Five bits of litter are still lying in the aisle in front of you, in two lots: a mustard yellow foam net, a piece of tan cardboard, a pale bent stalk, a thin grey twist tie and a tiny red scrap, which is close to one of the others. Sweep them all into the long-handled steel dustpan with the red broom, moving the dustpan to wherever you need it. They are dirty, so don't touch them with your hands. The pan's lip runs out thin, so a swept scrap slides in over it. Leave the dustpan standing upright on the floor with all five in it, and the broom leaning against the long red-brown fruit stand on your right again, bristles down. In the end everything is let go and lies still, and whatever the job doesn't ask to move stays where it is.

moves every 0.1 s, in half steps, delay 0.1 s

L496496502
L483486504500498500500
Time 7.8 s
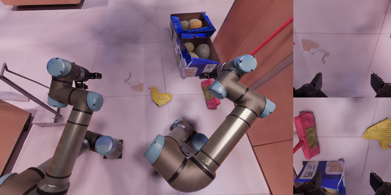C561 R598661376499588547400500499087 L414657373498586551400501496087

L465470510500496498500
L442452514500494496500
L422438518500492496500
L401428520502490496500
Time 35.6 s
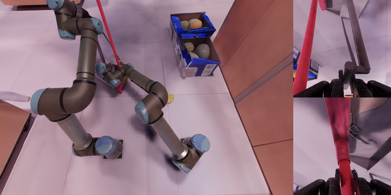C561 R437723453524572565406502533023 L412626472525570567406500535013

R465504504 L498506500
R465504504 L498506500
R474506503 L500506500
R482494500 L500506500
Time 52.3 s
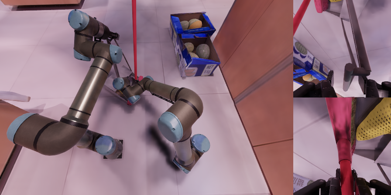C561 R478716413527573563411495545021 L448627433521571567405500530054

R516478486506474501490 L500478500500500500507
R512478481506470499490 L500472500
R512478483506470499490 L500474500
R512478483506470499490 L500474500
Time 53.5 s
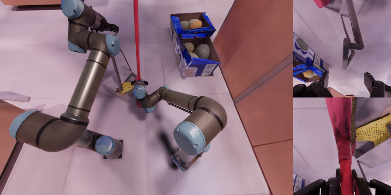C561 R485706404492565576400494494021 L447614433521571567405500530068

R504494496 L500494500
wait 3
R506500503
R521502514
R547508529496502500490
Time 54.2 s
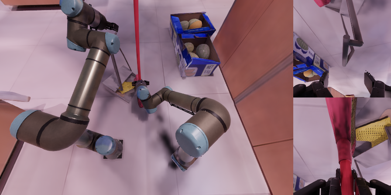C561 R486705404489564576401495490021 L447613433521571567405500530068

R574512544494504499490
R599518552490506497490
R623520559488506497490
R645522559488508497490
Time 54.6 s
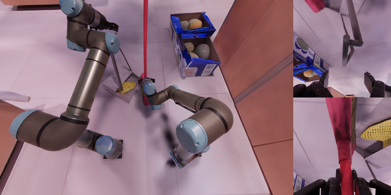C561 R500707411491567574400495492021 L447613433521571567405500530068

R663524557488508501490
R678526550488510501490
R691524542488510503490
R698522530489510505490
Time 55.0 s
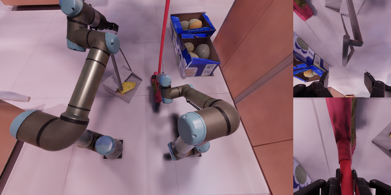C561 R529712421495573568400495498021 L447613433521571567405500530068

R704520515491510507490
R703518503493510509490
R700514488497510510490
R694510476501510512490
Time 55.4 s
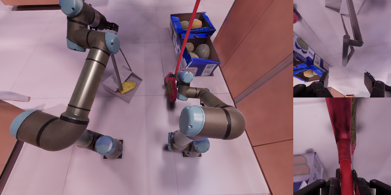C561 R566715424496576565401491505021 L447613433521571567405500530068

R685506465503512510490
R673500456505512511490
R662496448509512509490
R651494443513512509490
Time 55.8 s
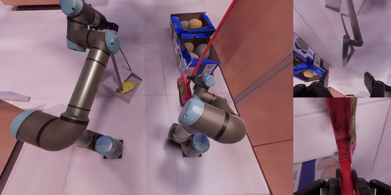C561 R599716418496575567402484512021 L447613433521571567405500530068

R637492442513514507490
R623490442514514505490
R606486445514512503490
R590488447514510501490
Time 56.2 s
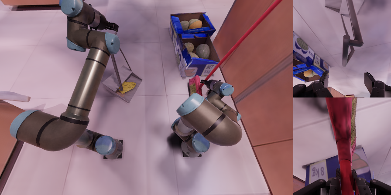C561 R623714407499569573404479519021 L447613433521571567405500530068

R575488453512510499490
R560490462510508499490
R543490472508506499490
R526494483506504501490
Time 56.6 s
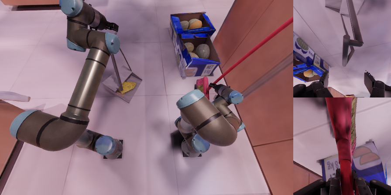C561 R637712399504563577405477523021 L447613433521571567405500530068

R509498493
hold
hold
hold
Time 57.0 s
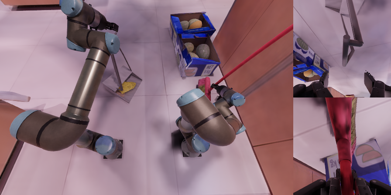C561 R639712398505562578406477524021 L447613433521571567405500530068

hold
R510504505498496500490
R519508512
R527512515496494502490
R526512517496496502490
R529512515494494501490
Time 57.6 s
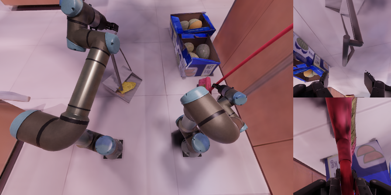C561 R642713399502563578405477522021 L447613433521571567405500530068

R523510514496496500490
R523510512496494500490
R523510514496496500490
R529512515494494501490
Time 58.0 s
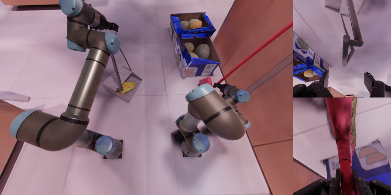C561 R646715402500565576405477519021 L447613433521571567405500530068

R527512515494496501490
R529512515496494502490
R523510512496496500490
R525510513496494500490
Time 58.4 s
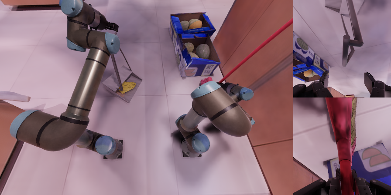C561 R651717405497567574404477517021 L447613433521571567405500530068

R525510513496496500490
R528512517496494502490
R526512517496496502490
R527512515494494501490
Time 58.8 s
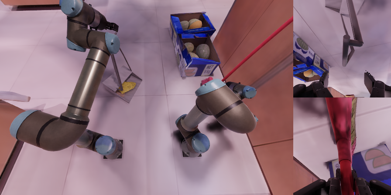C561 R655719407495569572404478515021 L447613433521571567405500530068

R523512512496496500490
R515514508
R508516503
R506516501500500502490
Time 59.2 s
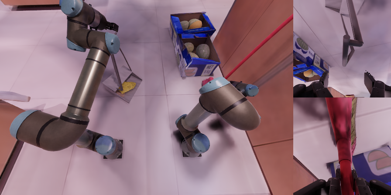C561 R659721409493570571403478513021 L447613433521571567405500530068

R504518498
R504512500
R502508500
hold
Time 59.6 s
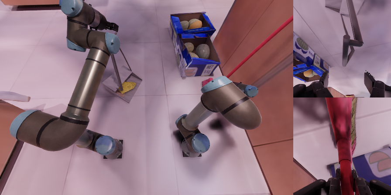C561 R660724409493570571404477513021 L447613433521571567405500530068

hold
R500502498500500502540
R500502498500500502540
R500502498500500502540
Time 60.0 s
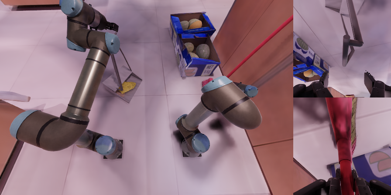C561 R660724409492570571404477513027 L447613433521571567405500530068

R502500500500500500535
R502500500500500500523
R502500500500500500511
hold
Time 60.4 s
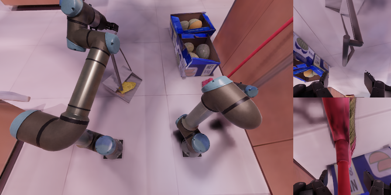C561 R660724409492570571404476513068 L447613433521571567405500530068

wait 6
R501490492
R501480486
R502472480
R500472480
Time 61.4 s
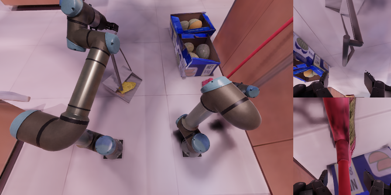C561 R660722408492570570404476513068 L447613433521571567405500530068

R502472478
R502472478
R502478482
R501476486
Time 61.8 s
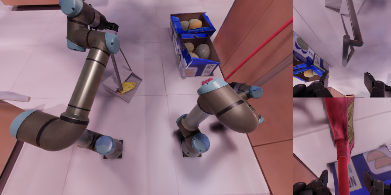C561 R660718404492570570404476513068 L447613433521571567405500530068

R501472488
R501466488
R501466488
R501468488
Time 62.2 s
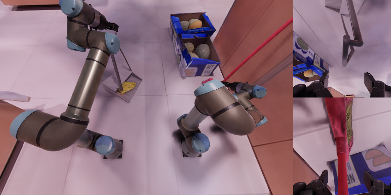C561 R661713401492570570404476513068 L447613433521571567405500530068

R501468486
R501466486
R501470488
R501480494
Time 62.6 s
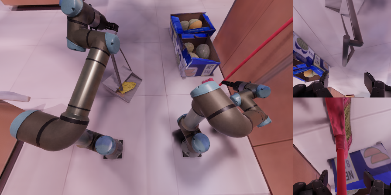C561 R661708399492570570404476513068 L447613433521571567405500530068

R500492498
hold
hold
hold
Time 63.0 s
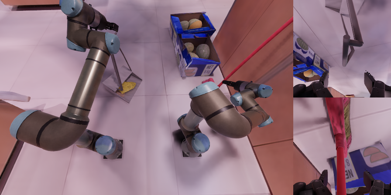C561 R661706399492570571404476513068 L447613433521571567405500530068

hold
hold
hold
hold
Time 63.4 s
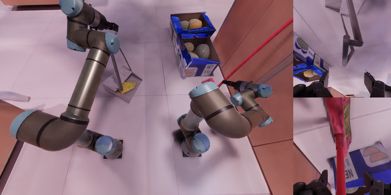C561 R661706399492570571404476513068 L447613433521571567405500530068

hold
hold
hold
hold
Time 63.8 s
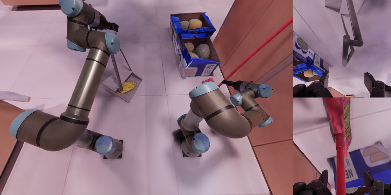C561 R661706399492570571404476513068 L447613433521571567405500530068

hold
hold
hold
hold
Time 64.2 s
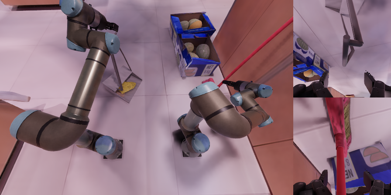C561 R661706399492570571404476513068 L447613433521571567405500530068

done
